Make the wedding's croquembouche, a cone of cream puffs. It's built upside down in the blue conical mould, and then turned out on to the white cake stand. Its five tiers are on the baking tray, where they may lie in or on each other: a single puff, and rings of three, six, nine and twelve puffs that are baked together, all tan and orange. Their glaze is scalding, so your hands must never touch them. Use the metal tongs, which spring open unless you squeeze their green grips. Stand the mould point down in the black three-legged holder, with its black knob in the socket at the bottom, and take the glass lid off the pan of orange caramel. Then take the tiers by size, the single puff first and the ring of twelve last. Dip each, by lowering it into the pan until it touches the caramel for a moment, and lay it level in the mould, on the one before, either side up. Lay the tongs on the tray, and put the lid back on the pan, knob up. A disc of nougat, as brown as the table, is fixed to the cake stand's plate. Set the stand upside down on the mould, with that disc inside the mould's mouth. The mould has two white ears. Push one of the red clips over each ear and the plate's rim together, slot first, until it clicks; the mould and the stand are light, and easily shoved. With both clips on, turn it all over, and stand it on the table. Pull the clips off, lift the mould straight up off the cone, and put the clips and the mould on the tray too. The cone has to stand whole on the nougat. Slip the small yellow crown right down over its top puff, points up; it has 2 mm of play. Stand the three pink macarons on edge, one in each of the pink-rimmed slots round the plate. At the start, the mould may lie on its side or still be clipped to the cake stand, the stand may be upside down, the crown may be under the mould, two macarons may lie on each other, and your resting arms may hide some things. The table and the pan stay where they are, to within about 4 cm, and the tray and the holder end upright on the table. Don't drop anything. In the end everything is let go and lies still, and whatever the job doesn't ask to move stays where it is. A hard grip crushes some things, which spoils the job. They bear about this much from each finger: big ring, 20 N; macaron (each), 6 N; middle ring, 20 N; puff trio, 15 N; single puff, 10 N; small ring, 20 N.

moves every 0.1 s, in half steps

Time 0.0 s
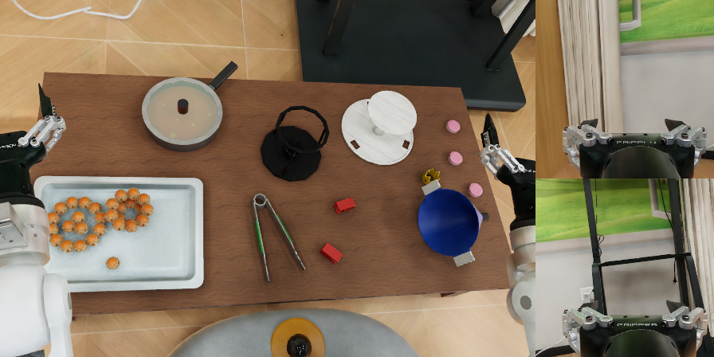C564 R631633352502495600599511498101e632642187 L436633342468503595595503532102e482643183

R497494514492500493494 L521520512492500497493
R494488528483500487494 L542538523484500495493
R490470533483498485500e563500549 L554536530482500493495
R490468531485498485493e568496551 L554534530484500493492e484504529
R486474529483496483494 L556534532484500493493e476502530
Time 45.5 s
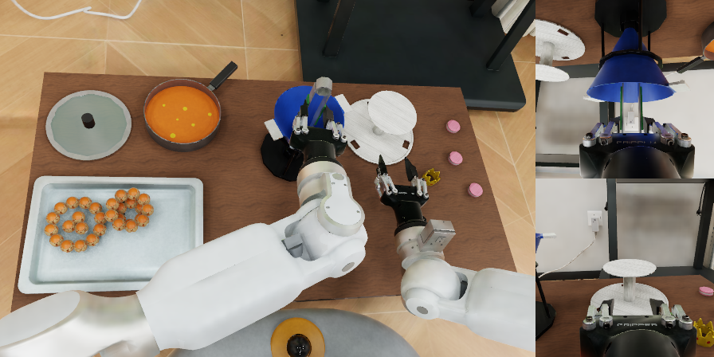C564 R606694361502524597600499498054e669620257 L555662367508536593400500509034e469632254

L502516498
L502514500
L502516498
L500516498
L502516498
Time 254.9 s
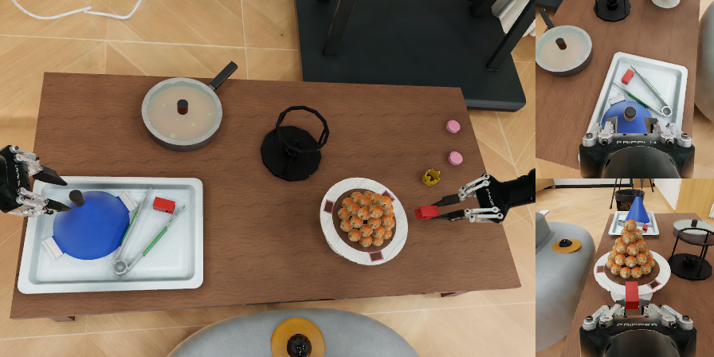C564 R613680324417555489488502599019e685581265 L454670318547587515531499405043e418556231

R460384495 L475434512
R462382495e532466448 L466434530502500500517
R462384495504500500490e526474448 L457434543502500500517
R460402497 L469458534504498500512e501500508
R458420495 L487486517e498508498
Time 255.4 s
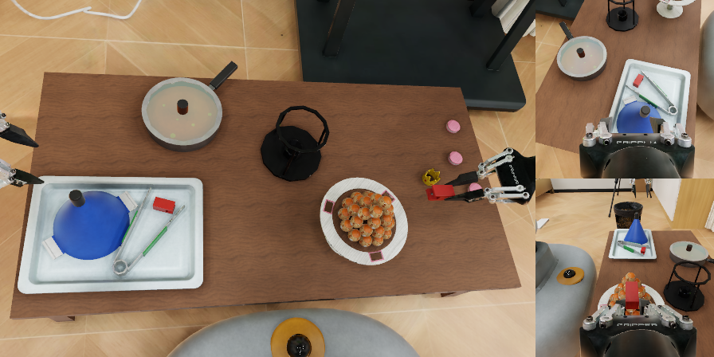C564 R605654323417555490488501599019e692572255 L447657324547587517531501405060e418555230

R464438493 L498502498
R456446493 L500502496
R445450490502500500490
R449460490
R445470488
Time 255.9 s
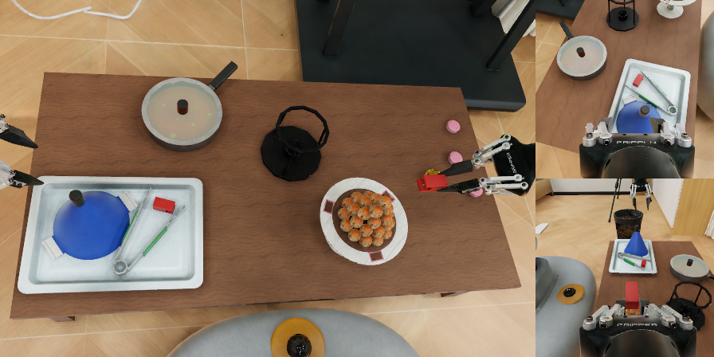C564 R594643321418556491489500599019e692570253 L447657324547587517532501405060e418555229

R435478487500500498490
R435480485
R431486483
R427492485
R419494480e488520523
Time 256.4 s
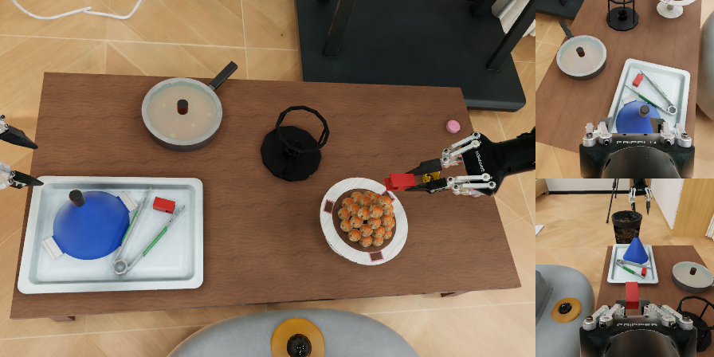C564 R578640319418557492490500599019e691570257 L447657324547587516532501405060e418555229

R449494486e493518514
R449496486500498500490
R437500487
R419496478
R449496482
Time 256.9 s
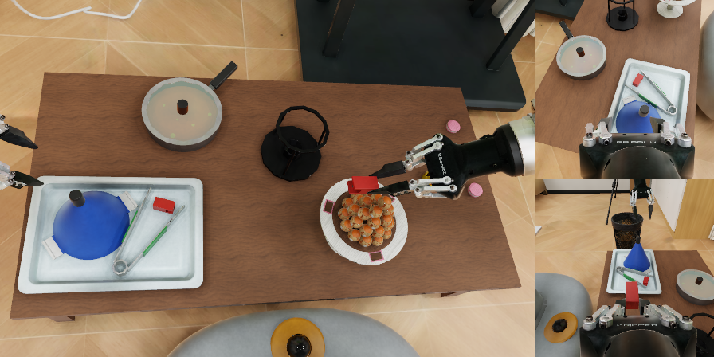C564 R564640316419557491490500599019e688574263 L447657324547587516532501405060e418555229

R449496484
R435500487500500500490
R419496478
R449496482e484520521
R449496484500498500490e482524521
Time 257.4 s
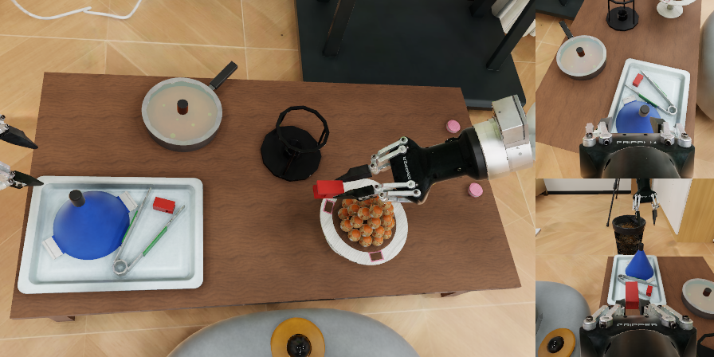C564 R551640314419558492490500600019e683577270 L447657324547587516532501405060e418555229

R435498485
R420494476
R449496482
R449498484500498500490
R437500485
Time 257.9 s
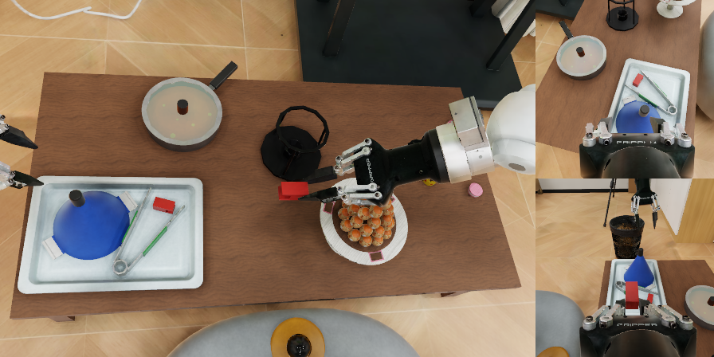C564 R537641312419559493491500600019e677581277 L447657324547587516532501405060e418555229

R420496476
R449496482
R451502484500500500490
R439510488
R431510477
